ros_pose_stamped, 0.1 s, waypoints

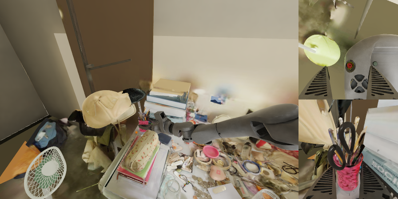R 690 52 74, 63 66 -40, 73 -69 1, 78. L 162 250 -256, 18 1 -98, 1 -100 0, 119. Base. Camera 47 23 645, 86 -1 -51, -1 -100 0
right_pose: {position: {x: 0.6899, y: 0.0521, z: 0.0737}, orientation: {x: -0.769, y: -0.332, z: -0.503, w: 0.214}}
right_gripper: {position: 0.0777}
left_pose: {position: {x: 0.1624, y: 0.2504, z: -0.2562}, orientation: {x: -0.996, y: -0.003, z: -0.089, w: 0.003}}
left_gripper: {position: 0.1191}
base: {forward: 0.0000, left: 0.0000, turn_left: 0.000}

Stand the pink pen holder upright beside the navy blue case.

right_pose: {position: {x: 0.6897, y: 0.0527, z: 0.0641}, orientation: {x: -0.767, y: -0.333, z: -0.505, w: 0.213}}
right_gripper: {position: 0.0706}
left_pose: {position: {x: 0.1623, y: 0.2501, z: -0.2567}, orientation: {x: -0.996, y: 0.002, z: -0.094, w: 0.002}}
base: {forward: -0.0001, left: 0.0001, turn_left: 0.001}
